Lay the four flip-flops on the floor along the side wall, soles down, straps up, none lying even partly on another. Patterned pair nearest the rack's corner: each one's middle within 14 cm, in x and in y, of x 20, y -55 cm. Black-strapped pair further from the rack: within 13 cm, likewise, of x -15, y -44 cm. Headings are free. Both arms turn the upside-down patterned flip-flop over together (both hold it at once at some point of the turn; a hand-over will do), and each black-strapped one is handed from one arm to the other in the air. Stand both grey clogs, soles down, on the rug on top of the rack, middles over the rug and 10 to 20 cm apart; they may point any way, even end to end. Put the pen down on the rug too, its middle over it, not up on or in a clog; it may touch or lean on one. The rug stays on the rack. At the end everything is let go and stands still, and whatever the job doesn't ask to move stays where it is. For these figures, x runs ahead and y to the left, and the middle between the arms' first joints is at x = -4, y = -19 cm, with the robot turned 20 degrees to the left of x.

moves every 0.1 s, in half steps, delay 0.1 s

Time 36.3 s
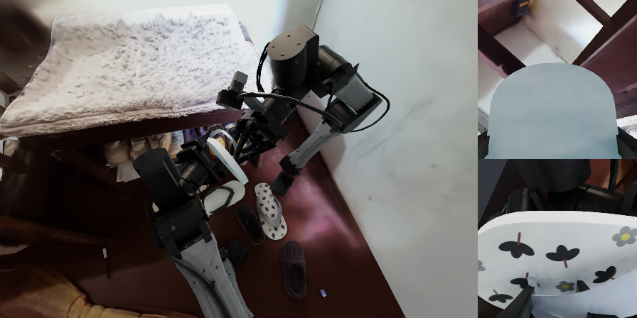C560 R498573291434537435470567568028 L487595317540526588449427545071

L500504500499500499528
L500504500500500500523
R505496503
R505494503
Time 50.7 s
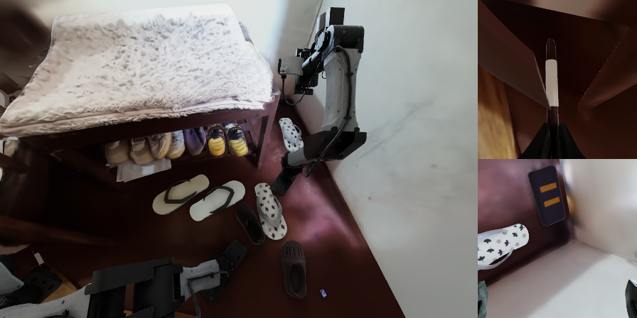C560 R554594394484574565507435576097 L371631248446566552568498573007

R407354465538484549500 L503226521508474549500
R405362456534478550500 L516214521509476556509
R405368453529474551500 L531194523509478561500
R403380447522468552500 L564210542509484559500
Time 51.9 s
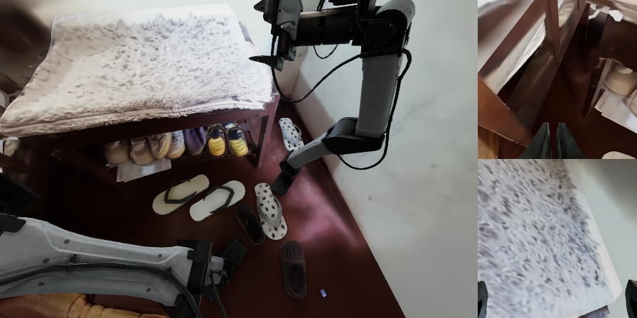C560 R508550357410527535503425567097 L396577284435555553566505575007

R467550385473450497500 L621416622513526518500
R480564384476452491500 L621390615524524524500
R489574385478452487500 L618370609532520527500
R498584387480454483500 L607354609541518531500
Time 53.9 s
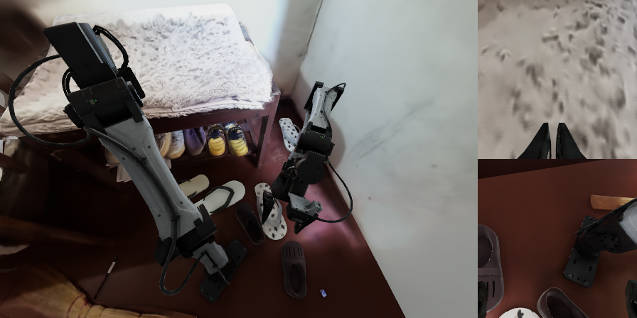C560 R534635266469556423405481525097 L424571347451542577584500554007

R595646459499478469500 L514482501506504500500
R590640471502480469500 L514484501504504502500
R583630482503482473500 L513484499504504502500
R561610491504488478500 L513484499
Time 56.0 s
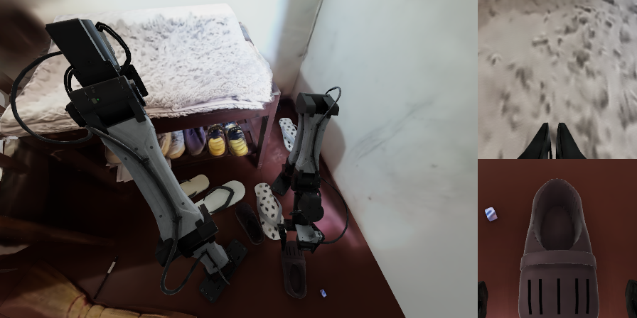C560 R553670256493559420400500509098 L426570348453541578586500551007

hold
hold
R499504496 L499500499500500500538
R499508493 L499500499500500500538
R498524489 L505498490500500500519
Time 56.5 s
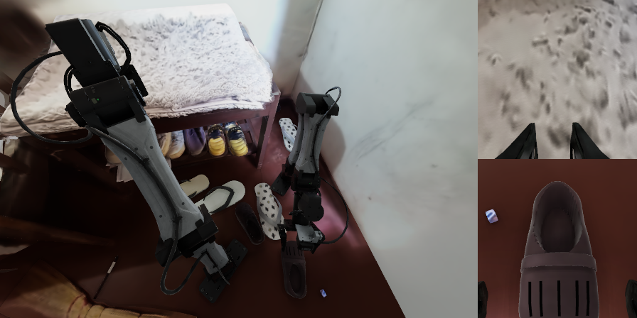C560 R553670255493557418400500509098 L426570348453541578586500551044

R499540487 L511494479
R498550486 L522492462
R499552487506500500500 L532488445
R499552487506500500500 L532486445
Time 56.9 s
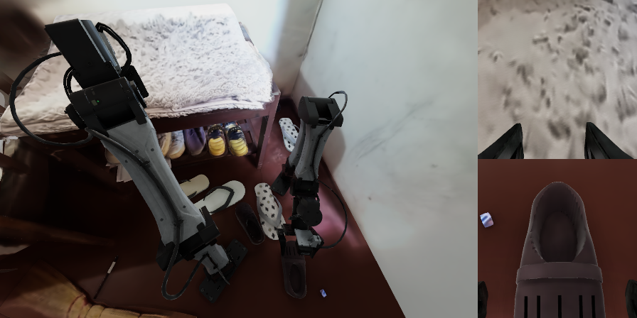C560 R552675251493556418400500509098 L428568344453541579586500551044

R498554489507500499500 L527490452
R498552489508502501500 L516508473
R499548490507502499500 L506520489493500495500
R498536491 L502526496493500495500
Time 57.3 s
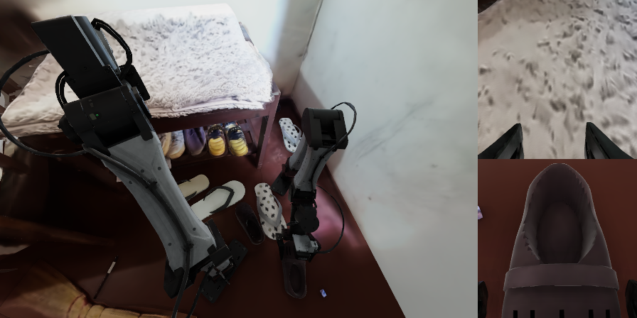C560 R553682249493558419400501509098 L432564338452537580586500551044

R496526493 L500526497493500495500
R495516494 L500524497493500495500
R495508494 L502516496
R495504494 L502512496
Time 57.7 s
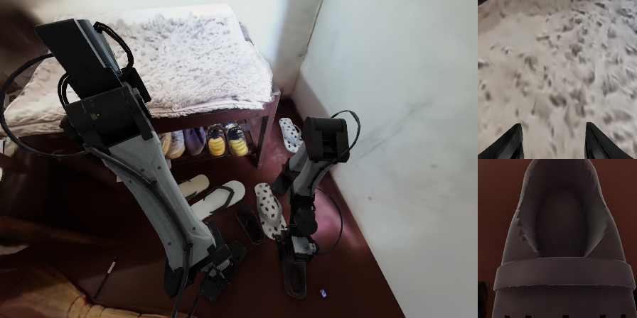C560 R553685249493559419400501509098 L432566339453539579586500551044

R495502494 L500510497
R495502494 L500506497
R495502494 L502502496
R495500494 L502500496
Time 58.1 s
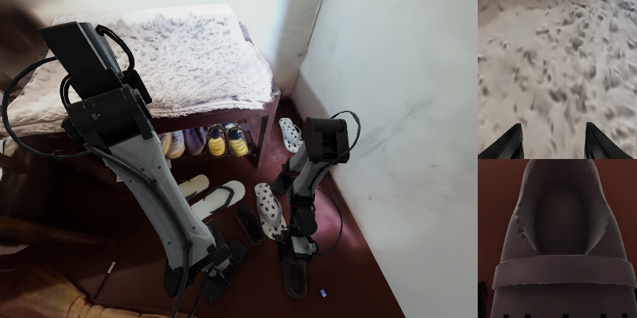C560 R553686249493559420400501509098 L432567338453541578586500551044

R496496493 L500498497
R496496493
R496496493
R496496493
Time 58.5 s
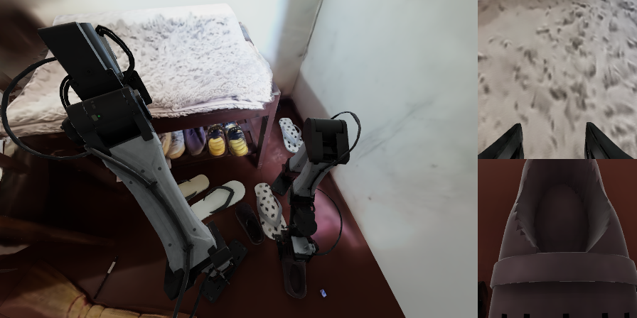C560 R553686249493560420400501509098 L432567338453541578586500551044

R498494494
R497496497
hold
hold
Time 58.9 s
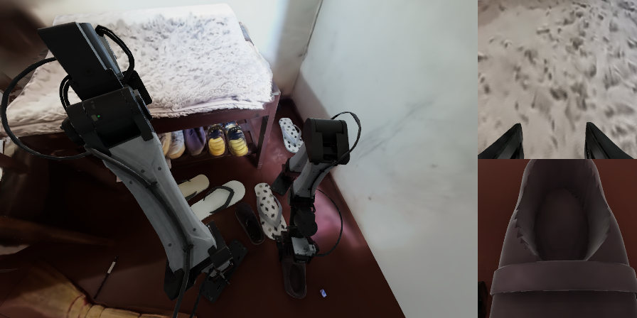C560 R553686248493559420400501509098 L432567338453541578586500552044

R499498499499500501460
R499498499499500501460
R500500500500500500460
R500500500500498500460
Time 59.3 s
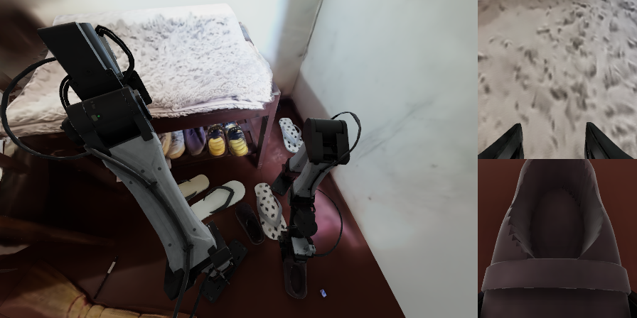C560 R552685248493559420400501509074 L432567338453541578586500552044

R500500500500498500460
R503500500500498500460
hold
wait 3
R501494499 L512496489501500499528
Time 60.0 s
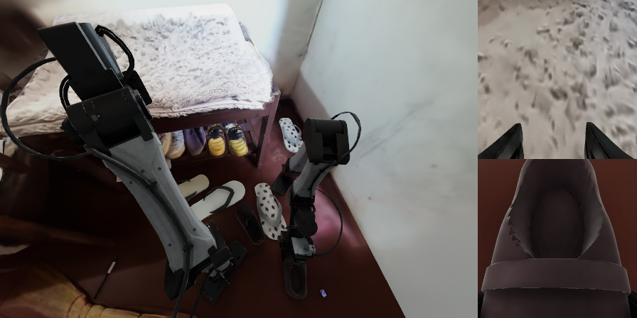C560 R552685248493559420400501509074 L432567338453541578586500552044

R501490499 L523492477503500497528
R501476499 L548488452502500493513
R500464497 L572478431505502490500
R497448497 L595488414504502486500
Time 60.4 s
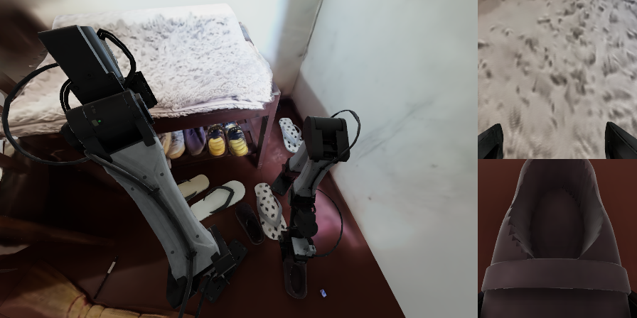C560 R552685249493561421400501509074 L436567332454544577585497553072

R496432493491500502490 L609504406501504483500
R489404488486502505490 L609548415490504480500
R479386489483504507490 L598580427482504476500
R465362496477510510490 L585614451470504473500
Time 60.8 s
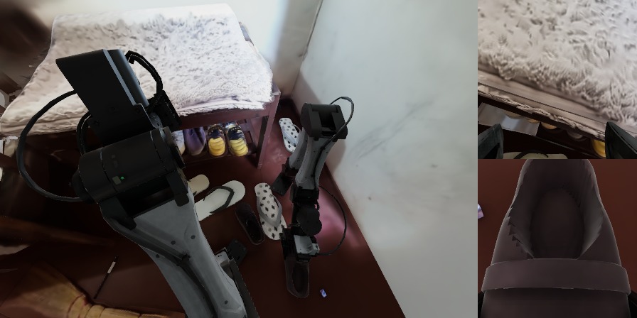C560 R552675249492561421400500510074 L455572315462551577586490549072

R453344501472512514490 L573632468465502472500
R448332514471516515490 L566644484462502475500
R446328524471518518490 L562650488460500476500
R448326538472518520490 L560650492459500478500
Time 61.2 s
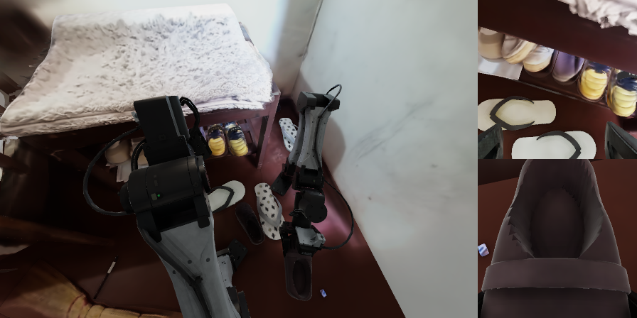C560 R545651252484551415401497516074 L468596311475572564587487548072

R449328548472520520490 L561650494459500480500
R453330558473520521490 L561650499459500483500
R456332565473520521490 L562650504459500483500
R459336574475522520490 L560650514458498486500
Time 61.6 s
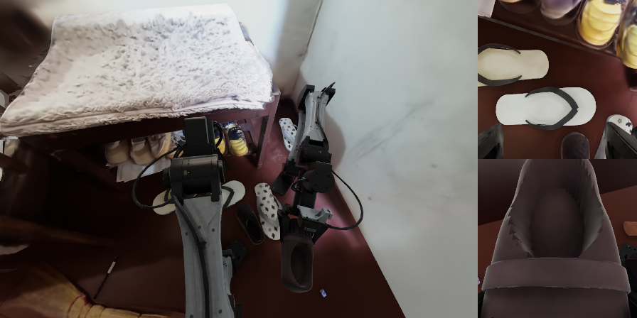C560 R538625260472538412404491527074 L479621310485588545587490549072

R461338580475524520490 L564656518456498486500
R462342587478528520490 L566658517455498489500
R462348590479530519490 L567656513458500489500
R455356594484536515490 L560644508465500491500
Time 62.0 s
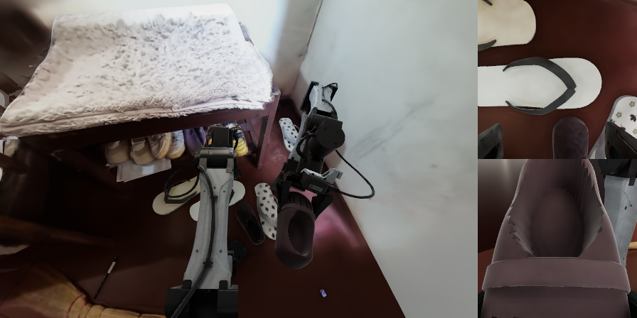C560 R532600274458524413409487540074 L488646313491597523586496550072

R450360595485542513490 L554634500469500492500
R439374591491548508490 L537606497478498496500
R428386585494554502490 L524588494485500498500
R417404584499560496490 L516562494490500498500
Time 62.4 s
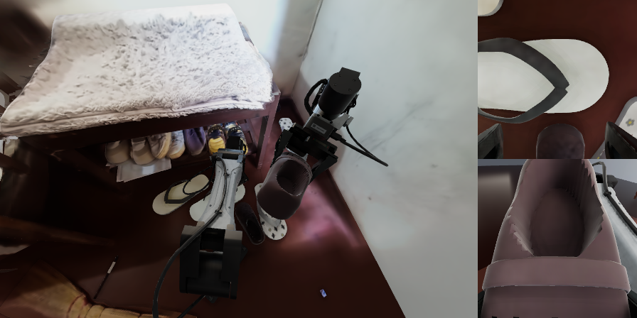C560 R523577289435516425424486563074 L494664315494599511586500551072

R415414586501562492490 L512546492493502498500
R416422593498564489490 L512530492494502500500
R420426600494564487490 L509522492494504500500
R426434606492564485490 L509518492494504500500
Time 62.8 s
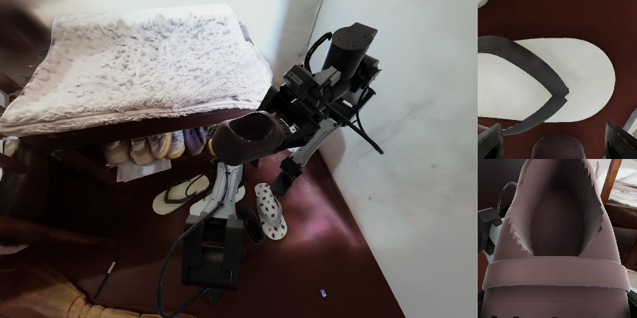C560 R508563304414522454451488586074 L494668314494599510585500552072

R431442609491562487490 L509516492494504500500
R434456612491560487490 L509516492494504500500
R435468616490558485490 L509516492494504500500
R437488619488554481490 L509514495
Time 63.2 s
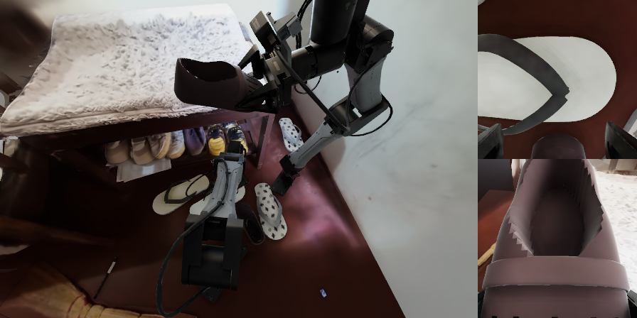C560 R495555325405530490487493599074 L495669314495599509586500552072

R437504619487550479490 L506508498
R441530606486540475490
R449538593487534477490
R461544561489520478490
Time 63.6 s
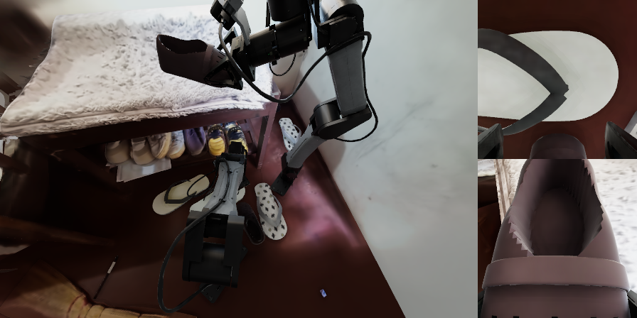C560 R483559346412544515515497599074 L495670313495600508586501551072

R467548538490512480490
R478542514490504482490
R486536505491502487490
R493524501493500493490
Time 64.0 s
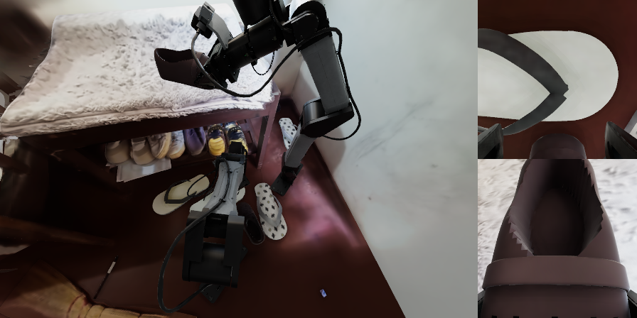C560 R478567351418555517520498598074 L495670313495600508586501551072

R497520500495500494490
R499518501495500494490
R500514500496500496490
R500512500496500496490
